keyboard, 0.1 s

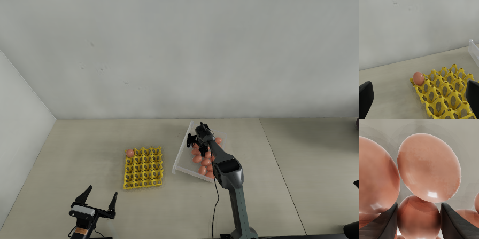R 174 936 544, 19 97 14, 11 -16 98, 43. L -287 753 223, 18 12 98, 97 13 -19, 99. Camera 968, 2 78 63, 100 -3 0

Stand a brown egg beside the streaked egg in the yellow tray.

R> a2 r13 s2 i1 j1 x5
